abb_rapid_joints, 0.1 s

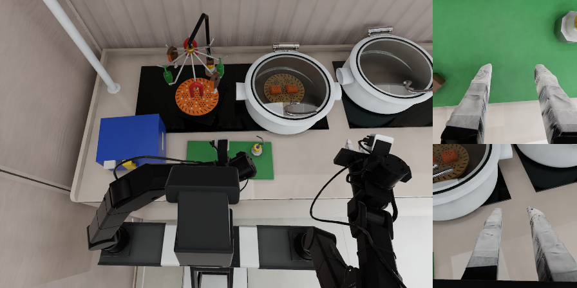R joints -21 55 -36 -1 6 0, 262 -404 241, 87 -24 -42, -26 -96 0, 28. L joints -69 123 -86 22 32 -64, 254 -64 74, 57 -19 -80, 1 -97 24, 42. Camera 9 -31 844, 37 2 -93, 3 -100 -1
T_ROB_R: MoveAbsJ [-20.8,54.6,-35.9,-0.9,5.7,0.1], vmax, fine, tool0;
T_ROB_R: g_MoveTo 27.8;
T_ROB_L: MoveAbsJ [-68.7,123.1,-85.7,21.5,32.5,-63.8], vmax, fine, tool0;
T_ROB_L: g_MoveTo 41.8;

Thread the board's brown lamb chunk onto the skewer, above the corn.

T_ROB_R: g_MoveTo 27.6;
T_ROB_L: MoveAbsJ [-66.9,123.6,-91.5,32.2,28.5,-71.5], vmax, fine, tool0;
T_ROB_L: g_MoveTo 42.1;
